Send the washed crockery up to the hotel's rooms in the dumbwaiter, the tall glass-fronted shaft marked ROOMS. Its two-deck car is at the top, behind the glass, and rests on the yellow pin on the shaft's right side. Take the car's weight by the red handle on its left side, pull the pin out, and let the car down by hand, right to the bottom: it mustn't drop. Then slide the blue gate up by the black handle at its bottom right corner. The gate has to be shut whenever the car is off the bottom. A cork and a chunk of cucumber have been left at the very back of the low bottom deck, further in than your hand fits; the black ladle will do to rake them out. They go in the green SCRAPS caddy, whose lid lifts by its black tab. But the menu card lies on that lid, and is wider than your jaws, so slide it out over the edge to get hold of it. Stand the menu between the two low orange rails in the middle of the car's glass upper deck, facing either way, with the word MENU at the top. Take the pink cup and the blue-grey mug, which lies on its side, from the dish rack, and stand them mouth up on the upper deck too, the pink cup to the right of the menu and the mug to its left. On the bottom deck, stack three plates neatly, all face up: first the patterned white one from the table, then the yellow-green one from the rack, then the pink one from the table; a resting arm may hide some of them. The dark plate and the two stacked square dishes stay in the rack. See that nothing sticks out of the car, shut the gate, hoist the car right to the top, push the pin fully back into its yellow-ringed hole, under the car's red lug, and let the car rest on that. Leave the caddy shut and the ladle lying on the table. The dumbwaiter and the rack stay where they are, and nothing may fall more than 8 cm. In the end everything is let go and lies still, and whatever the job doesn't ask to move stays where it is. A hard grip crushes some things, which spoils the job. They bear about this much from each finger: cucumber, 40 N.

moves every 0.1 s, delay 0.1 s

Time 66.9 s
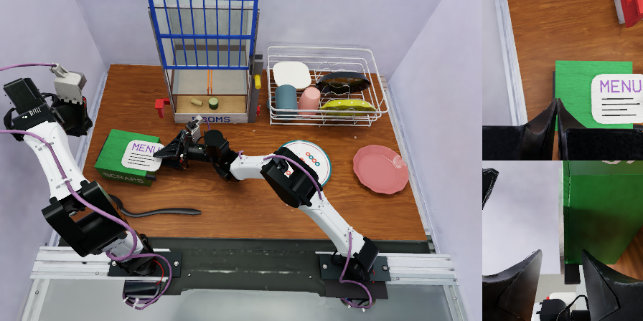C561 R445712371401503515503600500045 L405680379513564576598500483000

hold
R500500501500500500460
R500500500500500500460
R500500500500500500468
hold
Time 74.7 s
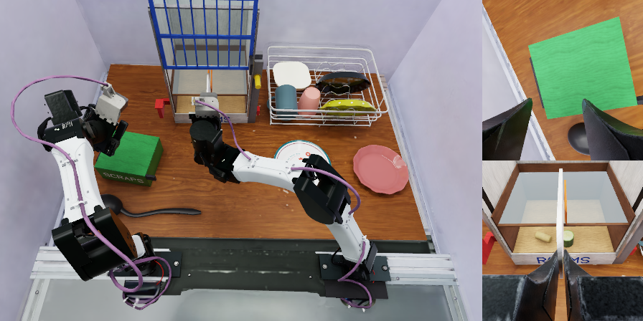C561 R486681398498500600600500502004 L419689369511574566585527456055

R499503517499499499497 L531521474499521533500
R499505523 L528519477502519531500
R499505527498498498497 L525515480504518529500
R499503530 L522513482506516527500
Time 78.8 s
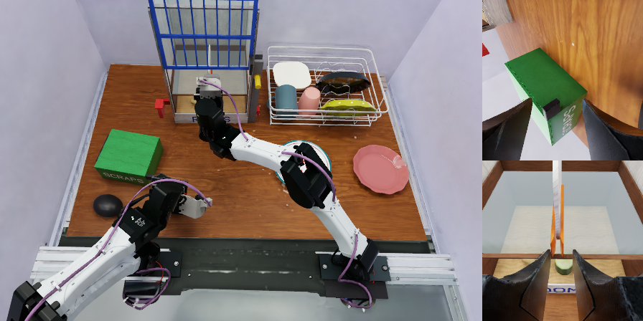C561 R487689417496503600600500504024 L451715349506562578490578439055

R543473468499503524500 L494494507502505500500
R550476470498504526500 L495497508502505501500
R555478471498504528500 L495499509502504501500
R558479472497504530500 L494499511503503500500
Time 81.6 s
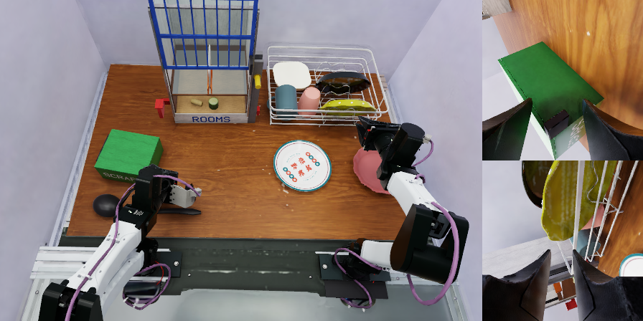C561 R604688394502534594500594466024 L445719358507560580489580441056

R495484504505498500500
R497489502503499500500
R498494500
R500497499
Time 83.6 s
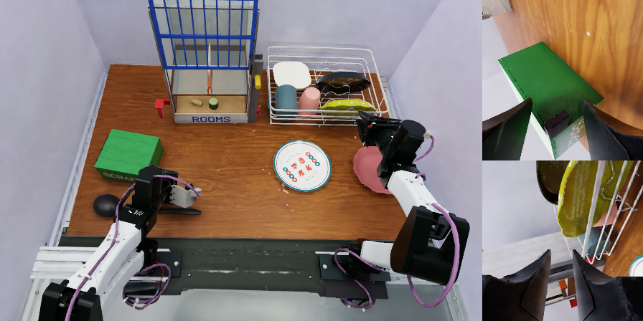C561 R603684395500530596500596470024 L445719358507560580489580441056

L500500500499500500474
L500500500499500500474
L500499500499500500482
L500498501
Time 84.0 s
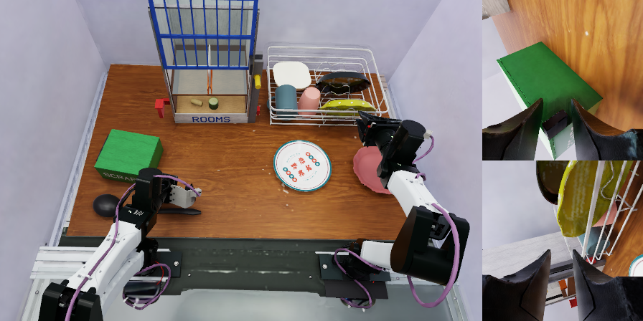C561 R603684395500530596500596470024 L445720358507561579489579440030

L500498501
L500498501
hold
L506497499500502493500
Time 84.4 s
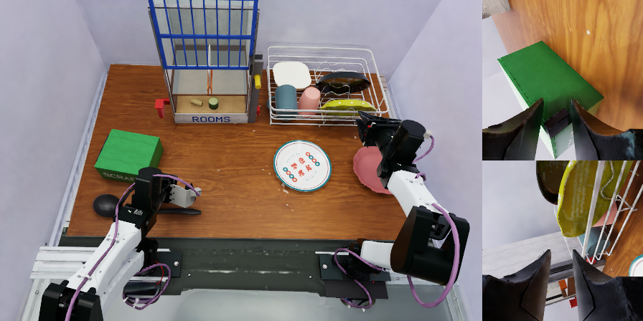C561 R603684395500530596500596470024 L444719358507561579489579440030

L511494497500503487500
L511480498504501478500
L511465500509500471500
L506450503513497465500
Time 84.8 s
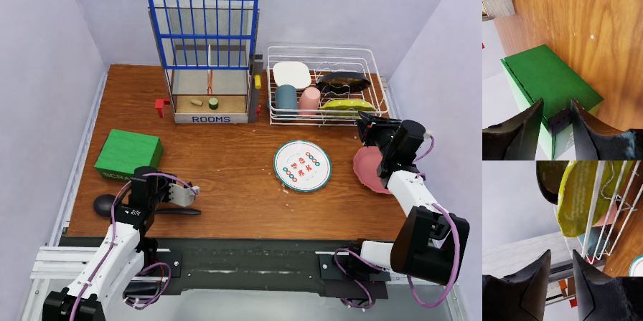C561 R603684395500530596500596470024 L445715358515557581501581442030

L503440505515495461500
L494433507516491458500
L488431508517489456500
L477434508515486455500
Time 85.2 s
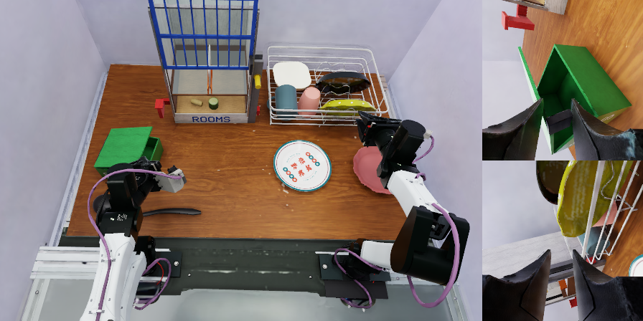C561 R603684395500530596500596470024 L441697360521536591538583459030

L469436508515482455500
L458443509512479457500
L454450510510478458500
L448460511507477461500
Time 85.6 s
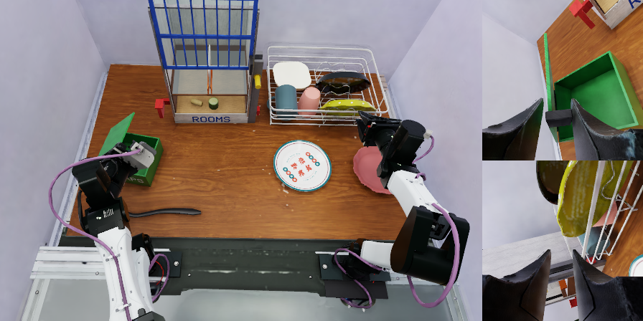C561 R603684395500530596500596470024 L429681361509520598572566480030

L444466510505476463500
L445474510503476467500
L446480509501477469500
L451487508499479474500
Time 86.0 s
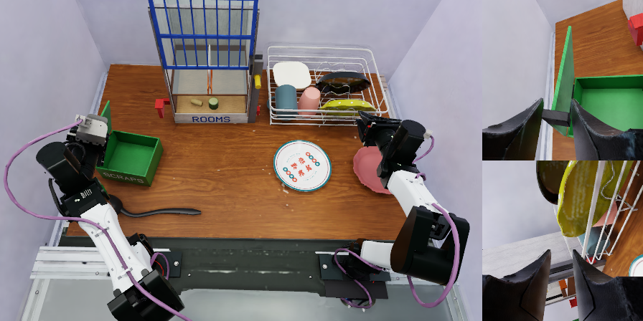C561 R603684395500530596500596470024 L410672364489518598593537503030

L454493506497480477500
L460498504496482480500
L464500503496484483500
L470502502497487487500
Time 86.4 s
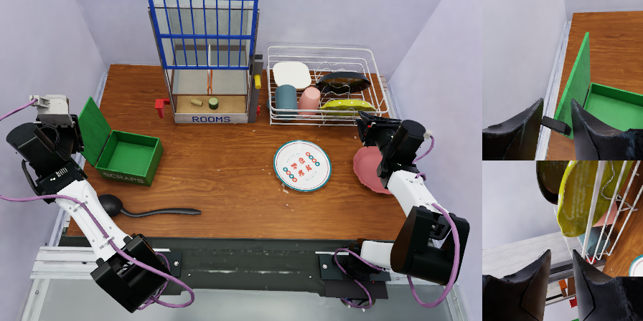C561 R603684395500530596500596470024 L395669368476526593597515521030

L475501501497489490500
L485501500498493494500
L492500499499495496500
L496501498500496498500
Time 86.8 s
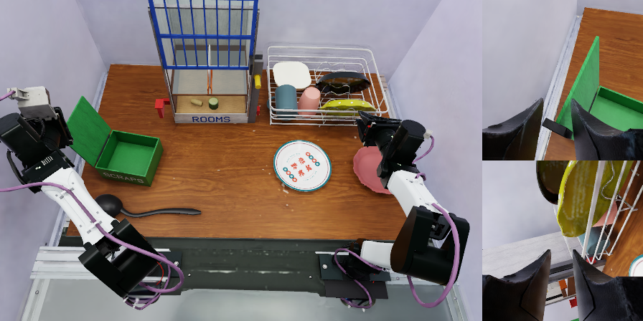C561 R603684395500530596500596470024 L390669369472530591596508527030

L497501498500497499500
L497501498
L497500498
L497500498
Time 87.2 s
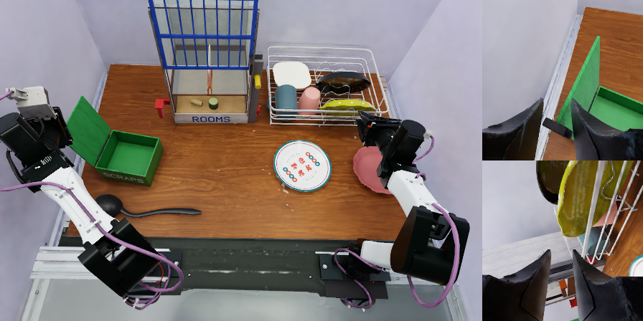C561 R603684395500530596500596470024 L389669369472531591596507528030

L498500498
hold
hold
hold
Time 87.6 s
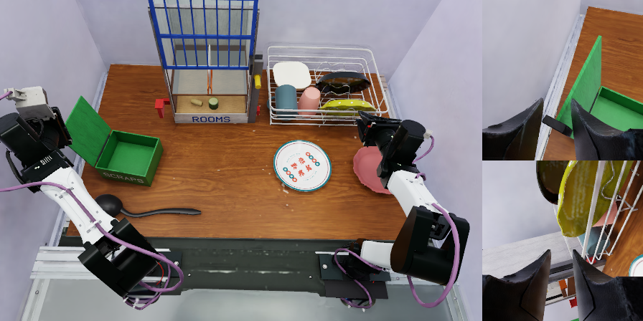C561 R603684395500530596500596470024 L389670368470531590595507529030

hold
hold
L501500500500500500530
L501500500500500500530
L501500500500500500521
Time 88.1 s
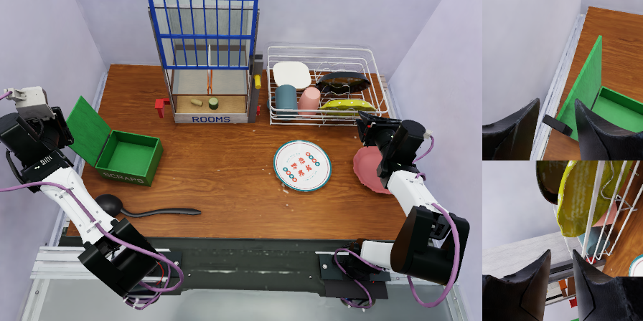C561 R603684395500530595500595470024 L389670368470531590595507530049

hold
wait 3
L502496497498499498500
L503492495496498495500
L505467499501496499500
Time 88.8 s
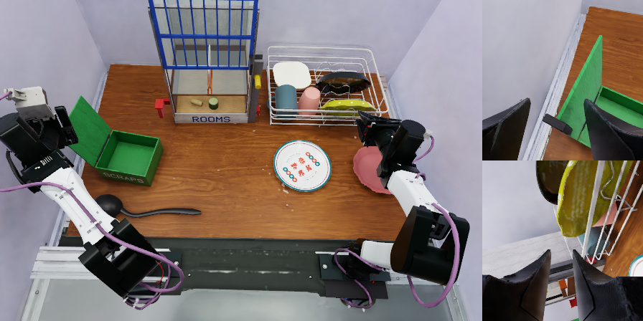C561 R603684395500530595500595470024 L389670368469532590595506530060

L505442505506495504500
L527458516508498504500
L550482523509502502500
L566507527508504499500
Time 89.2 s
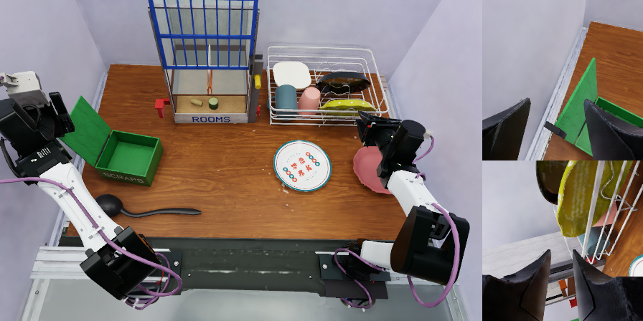C561 R603684395500530595500595470024 L396656371467525591595508532060

L566518529508504498500
L562517531510503498500
L561514533512502499500
L563513533514502498500
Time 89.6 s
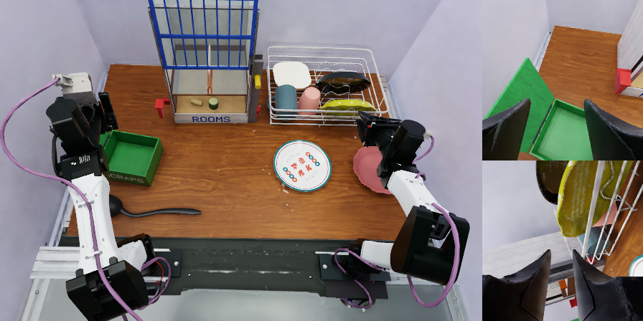C561 R603684395500530595500595470024 L418663378478522595598505522060

L564512533516503498500
L564516533516503497500
L565522534515503496500
L564527532513504496500
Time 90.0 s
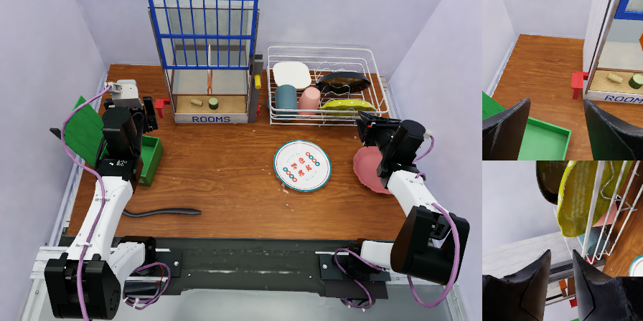C561 R603684395500530595500595470024 L441672387488514598599502512060

L563528530513504496500
L559528527513504496500
L559528526513504496500
L559531524511505497500
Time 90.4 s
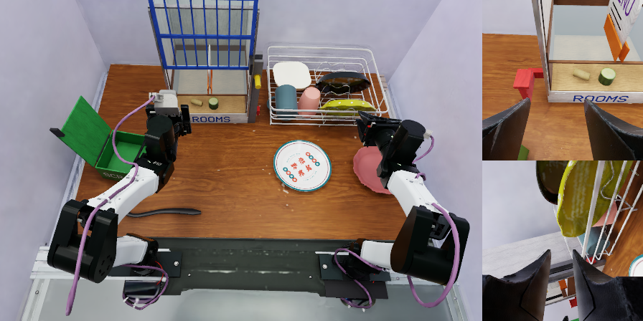C561 R603684395500530595500595470024 L462686396497510599600500503060

L560533522509506497500
L553535525507506498500
L548534530506506499500
L532517535507503498500
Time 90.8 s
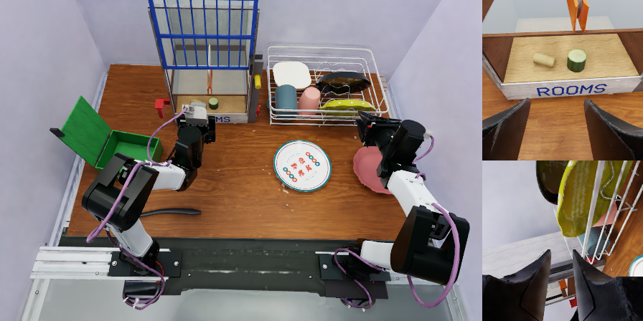C561 R603684395500530595500595470024 L481707403505511599600502495060

L521504536507501498500
L512492524507501498500
L508489515506501498500
L503493507504500499500
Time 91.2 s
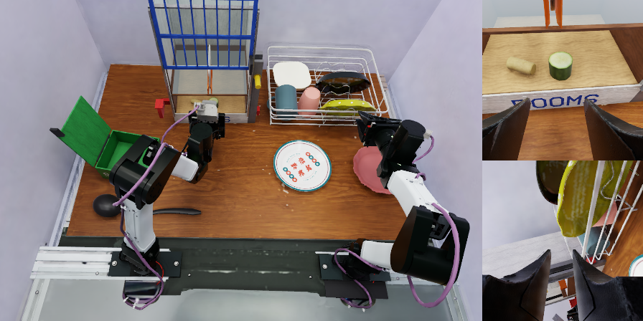C561 R603684395500530595500595470024 L486708411505507600600500495060

L503497505
L502498505
L502499505
L502499504
